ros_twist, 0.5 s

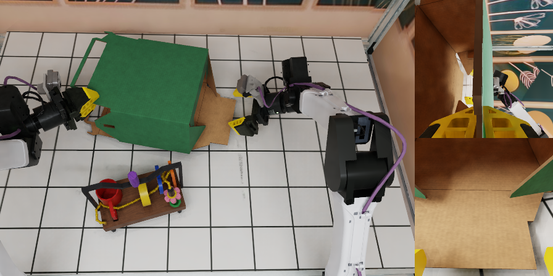R 486 -131 43, 16 84 -51, 98 -19 -1, 92. L 464 217 134, 54 -84 -10, 2 -10 99, 3. Camera 1 -4 859, 44 -5 -90, -3 -100 5

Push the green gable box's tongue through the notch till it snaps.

right_twist: {linear: {x: -0.001, y: 0.001, z: -0.018}, angular: {x: 0.00, y: 0.00, z: 0.00}}
right_gripper: {position: 0.093}
left_twist: {linear: {x: 0.003, y: 0.012, z: -0.023}, angular: {x: -0.10, y: 0.02, z: 0.01}}
left_gripper: {position: 0.000}
